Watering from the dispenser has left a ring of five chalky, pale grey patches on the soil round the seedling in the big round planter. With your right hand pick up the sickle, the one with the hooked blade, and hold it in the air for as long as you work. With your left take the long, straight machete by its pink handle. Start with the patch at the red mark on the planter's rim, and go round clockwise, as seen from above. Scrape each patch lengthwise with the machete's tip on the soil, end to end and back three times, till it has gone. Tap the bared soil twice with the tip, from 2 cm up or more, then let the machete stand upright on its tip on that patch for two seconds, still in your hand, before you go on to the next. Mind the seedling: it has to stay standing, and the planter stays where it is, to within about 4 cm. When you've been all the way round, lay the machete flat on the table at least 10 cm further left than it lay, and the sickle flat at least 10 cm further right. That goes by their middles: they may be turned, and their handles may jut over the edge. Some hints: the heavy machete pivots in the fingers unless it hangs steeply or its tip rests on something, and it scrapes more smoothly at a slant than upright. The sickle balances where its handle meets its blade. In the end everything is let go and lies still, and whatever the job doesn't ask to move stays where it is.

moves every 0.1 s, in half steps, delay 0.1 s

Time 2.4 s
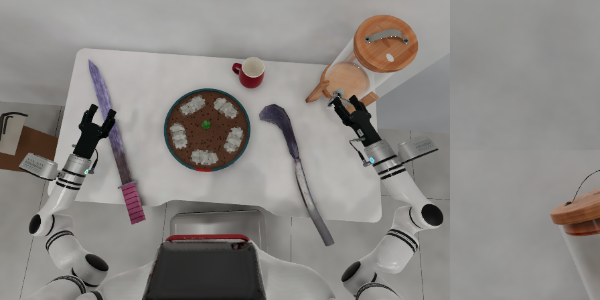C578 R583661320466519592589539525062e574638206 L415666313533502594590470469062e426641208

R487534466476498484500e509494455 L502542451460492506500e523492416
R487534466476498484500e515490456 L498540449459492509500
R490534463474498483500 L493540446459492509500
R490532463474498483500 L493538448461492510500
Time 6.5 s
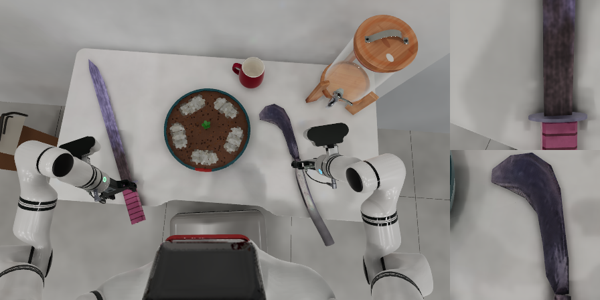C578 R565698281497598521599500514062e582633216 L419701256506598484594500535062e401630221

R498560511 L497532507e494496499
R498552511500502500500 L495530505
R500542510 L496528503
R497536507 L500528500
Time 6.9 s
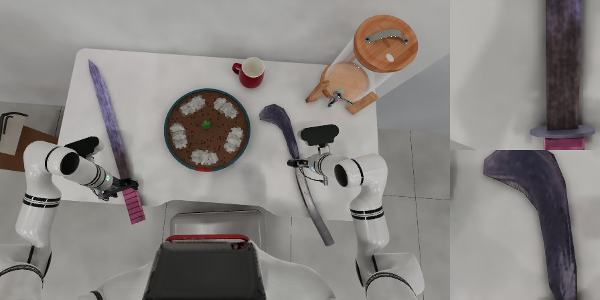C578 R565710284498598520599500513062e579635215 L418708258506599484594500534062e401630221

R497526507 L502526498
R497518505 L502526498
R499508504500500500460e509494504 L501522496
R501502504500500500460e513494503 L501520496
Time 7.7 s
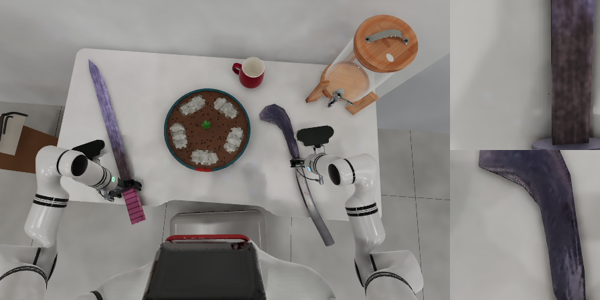C578 R565714285498598520599500513024e579635216 L418715257506599484594500534057e403631220

R500500502500500500478 L500502498500500500460
L498502498500500500460
L500502498500500500460
L500502498500500500460
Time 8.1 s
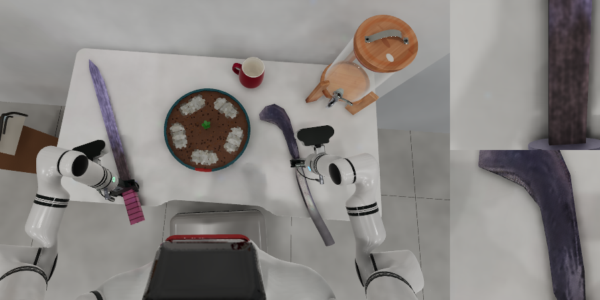C578 R565714285497598520599500513024e580635216 L419715257506599484594500535041e403631220

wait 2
R500486502
R500474502
R502468502
R504474501
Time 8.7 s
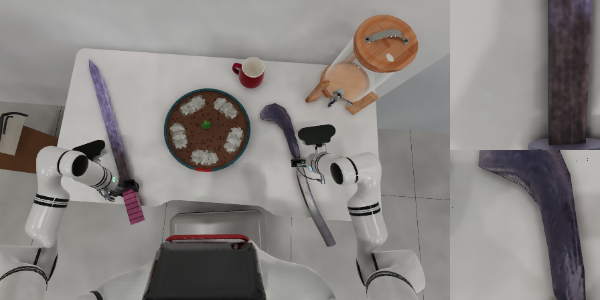C578 R565712285498598520599500513024e580635216 L419715257506599484594500535041e403631220

R506478499
R504480501
R502482502
R502484502
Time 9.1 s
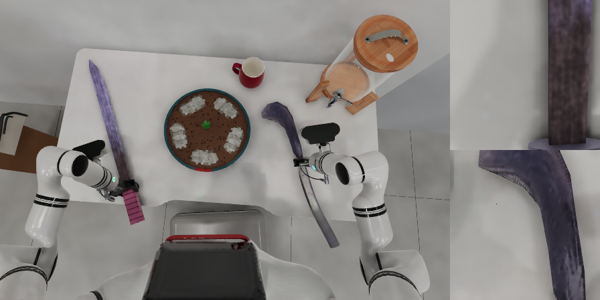C578 R566707284498598520599500513024e582634217 L419715257506599484594500535041e403631220

R502482500
R502486500
R500492502
hold
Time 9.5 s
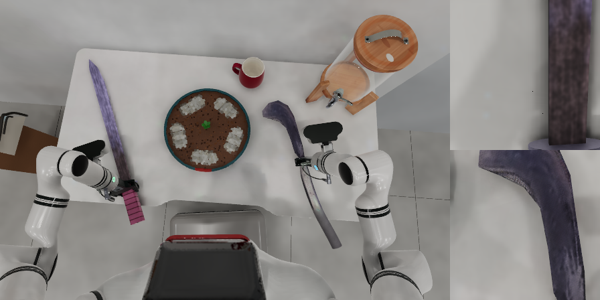C578 R566705284498598520599500513024e583633217 L419715257506599484594500535041e402631220

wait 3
R511476496500498500490 L504482499498498492490
R523454491500494500490 L509462502497498484490
R537450490502492500490 L513440503497496474490
R542456487500490500490 L518428507499494465490
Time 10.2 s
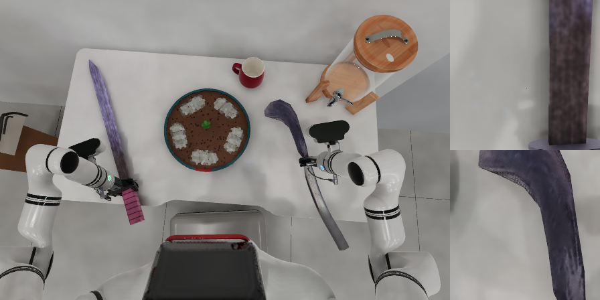C578 R569699284497598520599500516024e586631217 L420710258514598483593493536041e401630220

R549464482500492500490 L518428509500492461490
R555468480500492500490 L519432510500492461490
R558476476500492498490 L519434512501490463490
R561482477500494498490 L521436512501488463490
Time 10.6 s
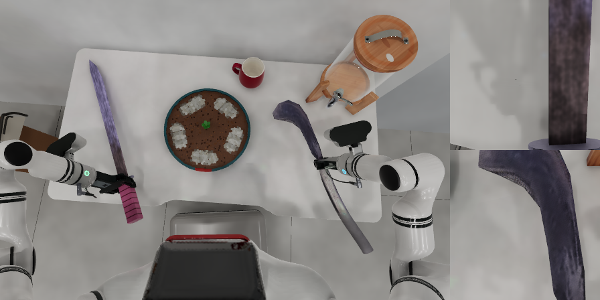C578 R579691280495598521597500524024e594626213 L425695261543589486584466542041e395625221

R558488476500494500490 L523438514503488463490
R561492477500496500490 L523438514503488463490
R555496478498498500490 L524438516503486463490
R547498482498498500490 L524436516504486462490
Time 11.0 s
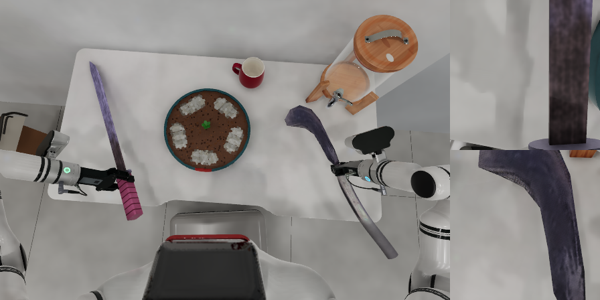C578 R589689276494598520596500528024e598622208 L428684263563577492570447547041e393623221

R532498489 L526438517505484464490e486488491
R525500491 L526438517505484464490e485488487
R513500495 L522438520505482464490
R505502497 L523438522505482464490
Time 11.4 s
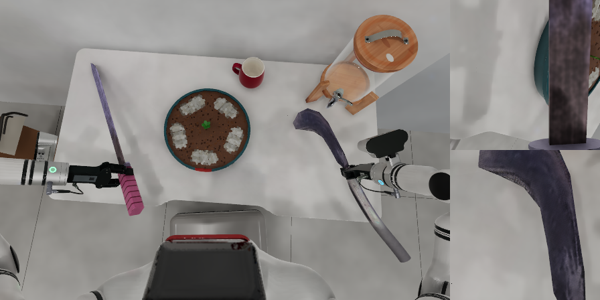C578 R596689274494598519596500529024e600620206 L434671268583556504546429553041e391622219

L525436521505480464490
L529436521505480464490
L529434523505480464490
L527434523505480466490e510514469
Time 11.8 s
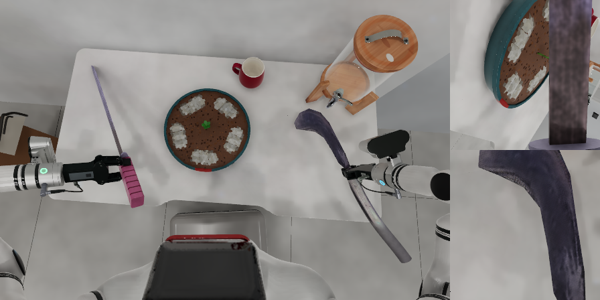C578 R596689274494598520596500529024e600620206 L439659273592535518520419556041e393624215

L529432523505478466490e514516460
L528428525503476467490
L517454515502486479490
L517456515502486481490
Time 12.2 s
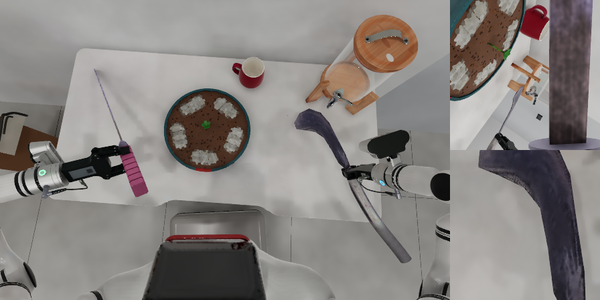C578 R596689274494598520596500529024e600620206 L443647277593517531496417556041e397628209

L521440522503480475490
L518450517504484479490
L518448517500486482490
L521434522499482478490
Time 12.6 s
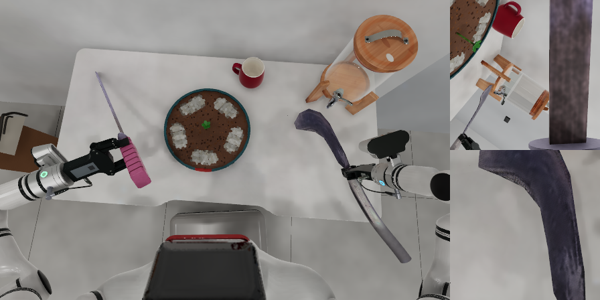C578 R596689274494598520596500529024e600620206 L446639281591506541481418554041e402632205

L518440519500484480490
L516440517498486482490
L517432521496484480490
L518432519496484480490
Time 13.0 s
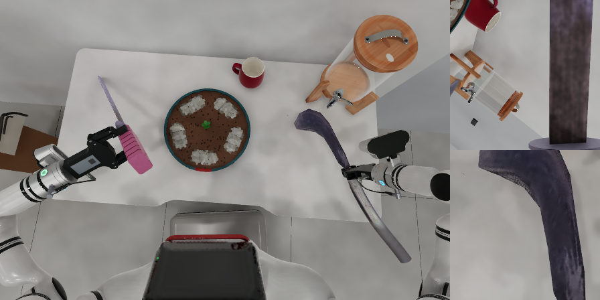C578 R596689274494598520596500529024e600620206 L451627286585495552463425554041e408635200

L512430518494488483490
L508424519490490484490e494494483
L506428517493492485490e485490487
L497430513494498489490
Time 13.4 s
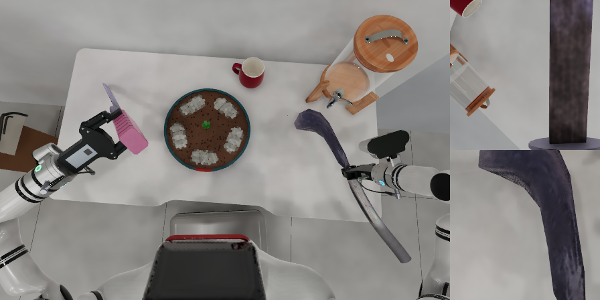C578 R596689274494598520596500529024e600620206 L452615290580490559451432555041e410635197

L486426513494500491490
L486424511496502493490
L489422506496504493490
L491418504494504491490
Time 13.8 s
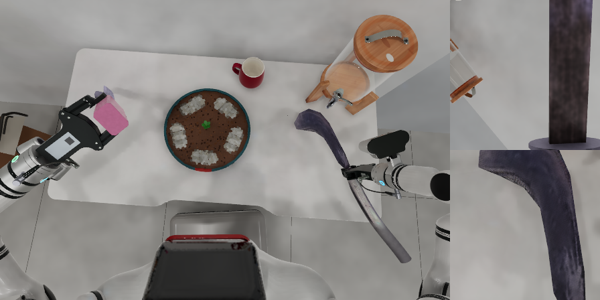C578 R596689274494598520596500529024e600620206 L450602293580489560446442561041e403631199

L493422504496504493490
L494422501496504493490
L496418499494506491490
L497420496494506493490
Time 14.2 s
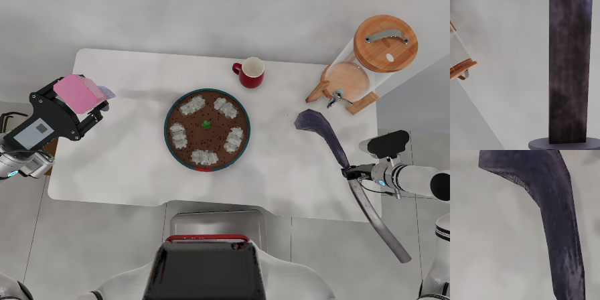C578 R596689274494598520596500529024e600620206 L448590293580489558445449566041e395626202

L501420494494506493490
L503418493493508493490
L504420491494508493490
L509422492492508491490
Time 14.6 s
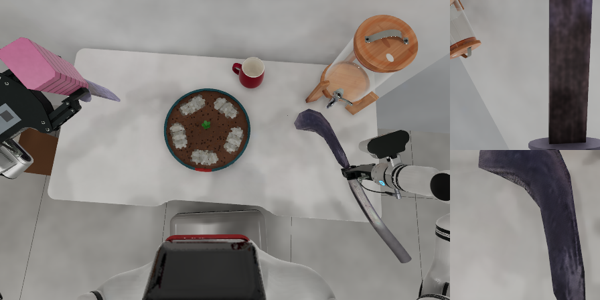C578 R596689274494598520596500529024e600620206 L448576292583489555446457572041e387617206

L512420491490510490490
L514422489492510491490
L518424490492510491490
L528424488488512490490
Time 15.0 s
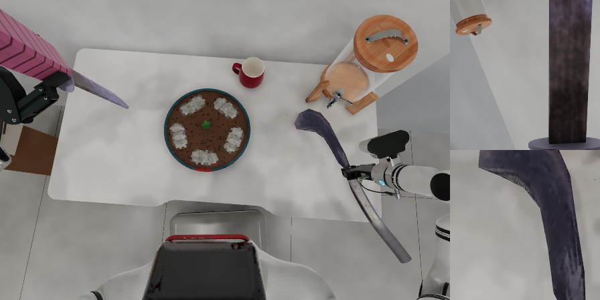C578 R596689274494598520596500529024e600620206 L451561291586489550449468580041e380606211

L530428486488512492490e475436519
L540438488488514492490e480436522
L551444491484516493490
L553448491486516493490
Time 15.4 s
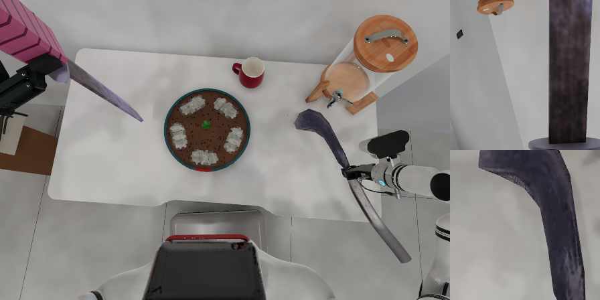C578 R596689274494598520596500529024e600620206 L459550288590490542457481588041e376595216

L558468496487514495490
L566490503484516493490
L563498499487516495490
L546510503491510496490
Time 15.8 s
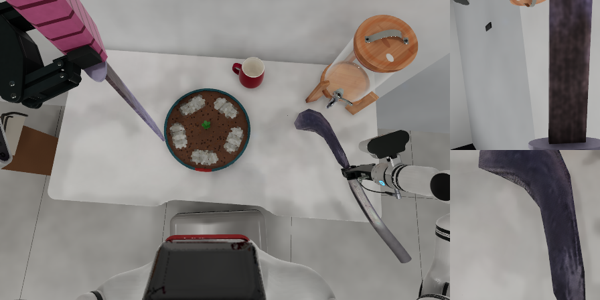C578 R596689274494598520596500529024e600620206 L472549288594492533466492594041e376590223

L532522508493504497490
L524528509493504497490
L518518509
L514512507497502496490
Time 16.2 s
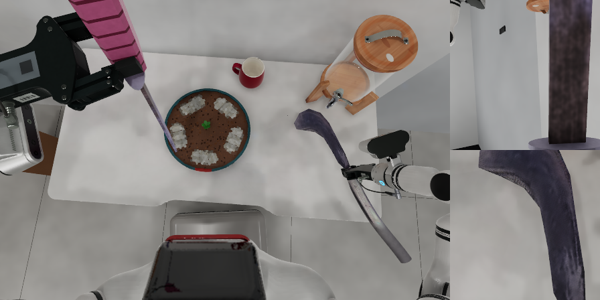C578 R596689274494598520596500529024e600620206 L477556289595494530469497595041e377591226

L509508506
L507506503
L503504504
L503504504
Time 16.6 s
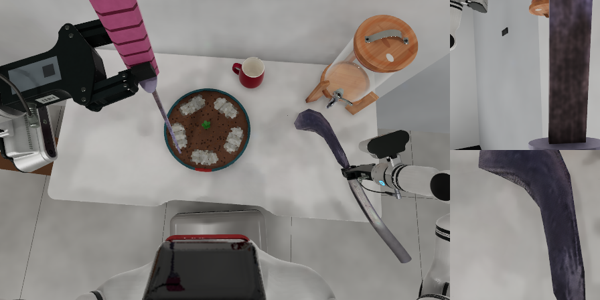C578 R596689274494598520596500529024e600620206 L479559290595494530470497595041e377593227

L501506506
L503506504500500498490e500498498
L501502504e497496496
L498494502
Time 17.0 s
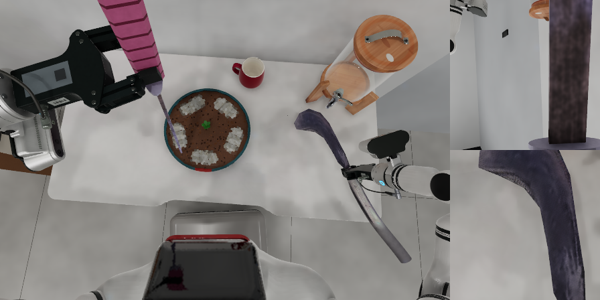C578 R596689274494598520596500529024e600620206 L479562290595495529470497596041e378594227

L498490502
L498490502
L498490502
L498494500
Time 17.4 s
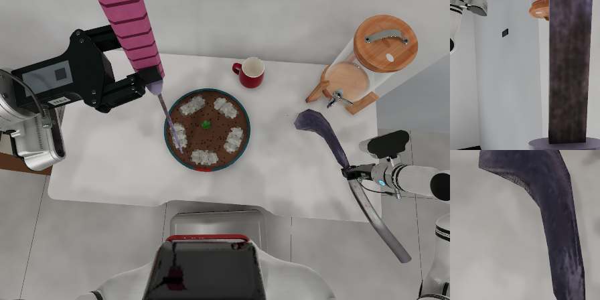C578 R596689274494598520596500529024e600620206 L479562291595494530470498595041e377594227

L500496500
hold
hold
hold
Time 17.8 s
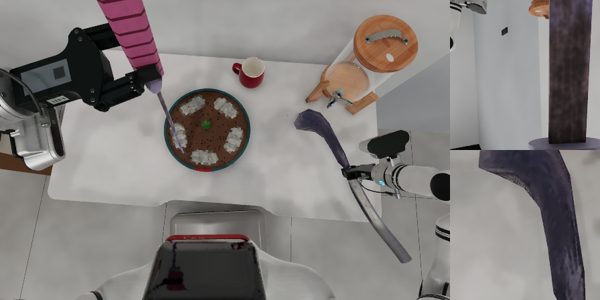C578 R596689274494598520596500529024e600620206 L479561291595494530470498595041e377593227

hold
L517508492501500504490
L532516487502502508490
L543538483500504512490
L545548482502502512490
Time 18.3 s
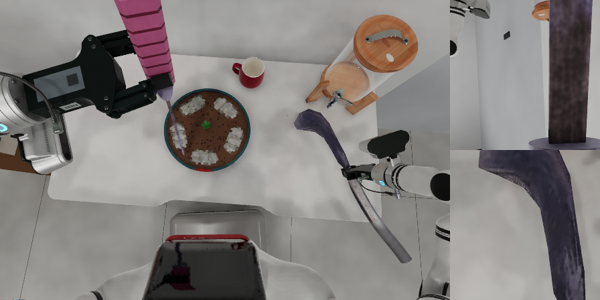C578 R596689274494598520596500529024e600620206 L484564289596498529471496596041e377592228

L540546484502502510490
L548532496500502510490
L563522507499500513490
L558514504502500512490
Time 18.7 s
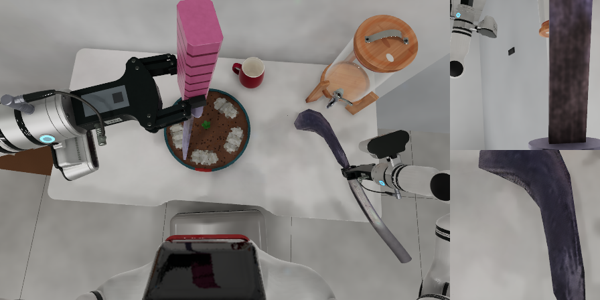C578 R596689274494598520596500529024e600620206 L495572287596505528473496596041e378587232

L558512506503500514490
L564516513501500514490
L561512508505502513490
L561512508505502513490
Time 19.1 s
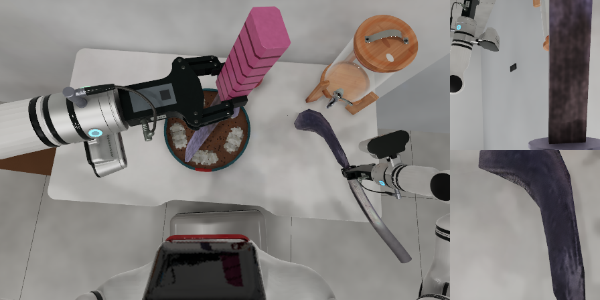C578 R596689274494598520596500529024e600620206 L505575289595513527473495596041e381576240

L566514513503500514490e544412546
L559510510505500513490e547418537
L557508511505500513490
L564516511505500513490
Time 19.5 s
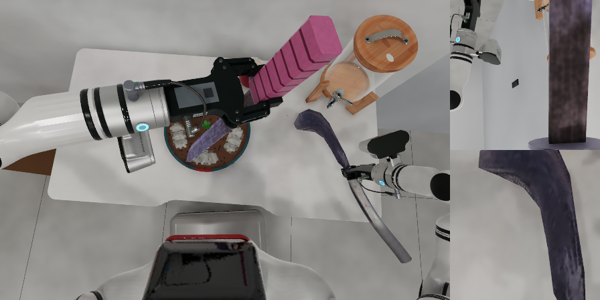C578 R596689274494598520596500529024e600620206 L518581291593523527473494596041e391560249

L561512508506502511490
L560514506507502513490
L566518511503502514490
L562516504505504513490
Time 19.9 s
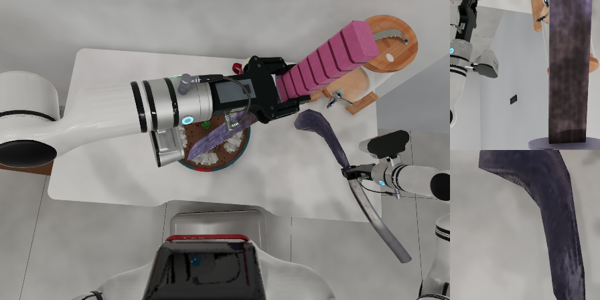C578 R596689274494598520596500529024e600620206 L529585293591530528473492596041e403549254

L560520504502502512490
L563526507503500514490
L558524506502502512490
L560526504502502512490
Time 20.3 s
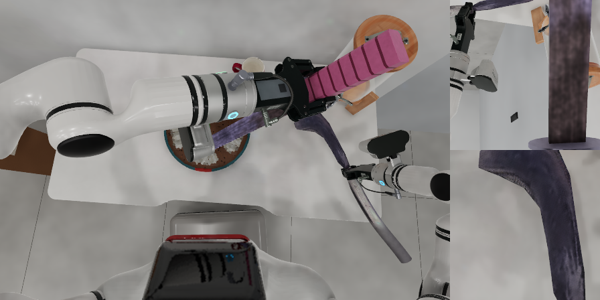C578 R596689274494598520596500529024e600620206 L542591295588539527475490596041e421540258

L560536514501500514490
L553534508503502514490
L551536508501500514490
L554540515501500516490
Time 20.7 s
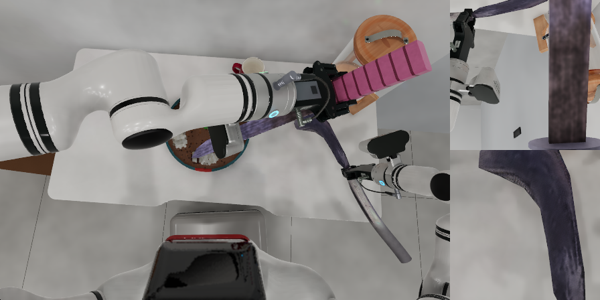C578 R596689274494598520596500529024e600620206 L551597297585546527475489596041e433539260

L551538510501500514490
L556524503502500508490
L567508496
L572498493
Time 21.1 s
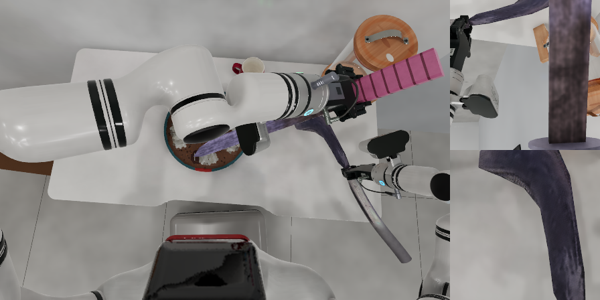C578 R596689274494598520596500529024e600620206 L564602298581551528475488596041e448541260

L568500492
L568504494
L572502493
L572502493
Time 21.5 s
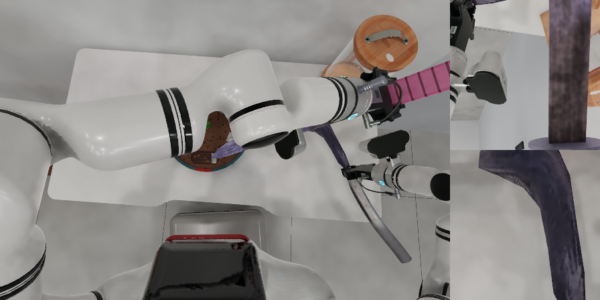C578 R596689274494598520596500529024e600620206 L576602297581551528475488596041e459544259

L568504492
L508504498e506514507
L452504504e451486518
L426504519
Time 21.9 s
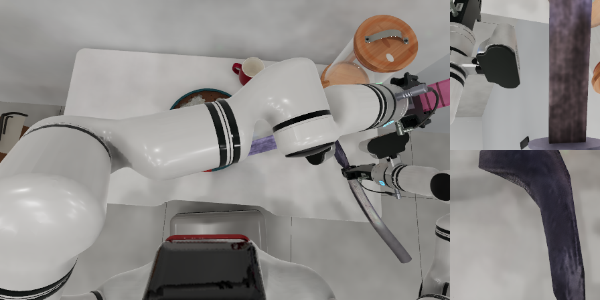C578 R596689274494598520596500529024e600620206 L585601294582550527476488596041e466548258

L421510522
L421506521
L427502521
L425504522
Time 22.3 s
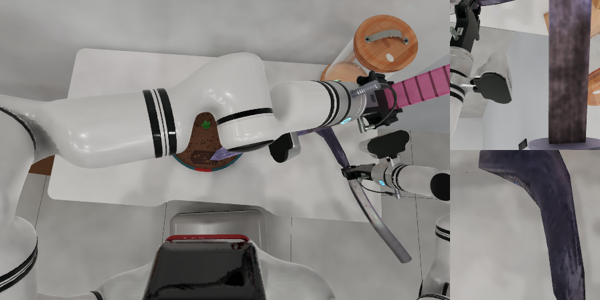C578 R596689274494598520596500529024e600620206 L569602295582551526476489596041e452543261

L420502519
L424504520e429502511
L481508516e484512511
L537508511
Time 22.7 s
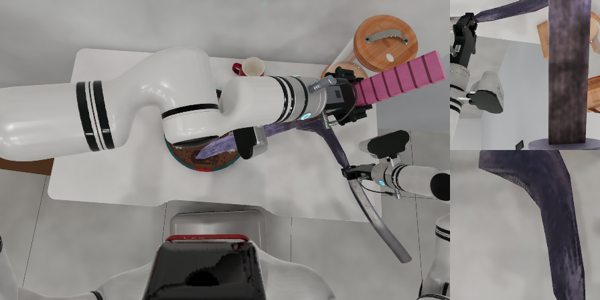C578 R596689274494598520596500529024e600620206 L559601298581551528475489596041e444542262

L561506498
L568498494
L571500496
L567502496
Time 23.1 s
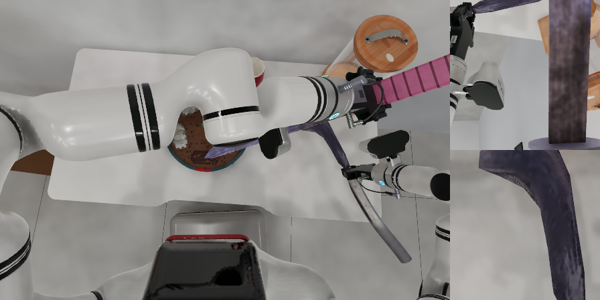C578 R596689274494598520596500529024e600620206 L570602297581551528475488596041e453545262

L566504494
L569504496
L564502495e559542490
L504504499e503512505
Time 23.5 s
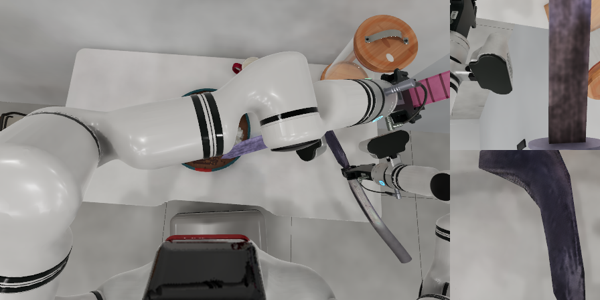C578 R596689274494598520596500529024e600620206 L584601296581551527475488596041e463551261

L447510509
L425508522
L421510524
L421502521
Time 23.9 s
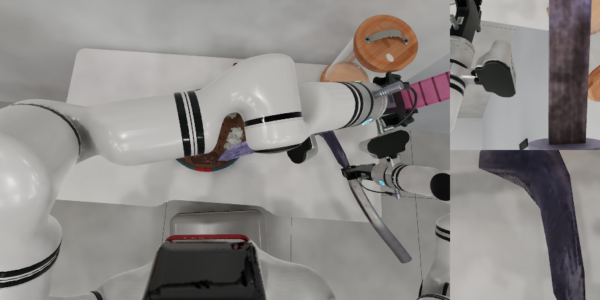C578 R596689274494598520596500529024e600620206 L576602295582551526476489596041e457549262

L425502522
L423506522
L421504521
L425506522e428504509
